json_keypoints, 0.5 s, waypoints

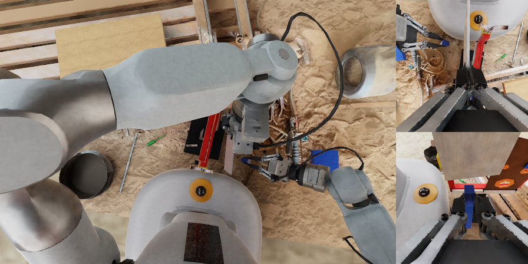R 249 -127 436, 9 82 -57, 99 -11 0, 14. L 303 -58 582, -32 -2 -95, -4 100 -1, 4. Camera 258 37 1233, 8 1 -100, 13 -99 0
{"right": {"points": [239.1, -225.1, 504.1, 232.5, -125.0, 436.0, 266.2, -128.6, 435.8]}, "left": {"points": [340.9, -56.0, 695.5, 302.5, -46.5, 581.5, 303.4, -70.4, 581.8]}}

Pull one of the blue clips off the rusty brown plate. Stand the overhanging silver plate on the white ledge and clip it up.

{"right": {"points": [239.1, -225.0, 504.1, 239.4, -125.7, 436.0, 259.3, -127.9, 435.9]}, "left": {"points": [346.3, -69.7, 593.8, 303.9, -39.6, 485.2, 301.7, -59.3, 482.5]}}
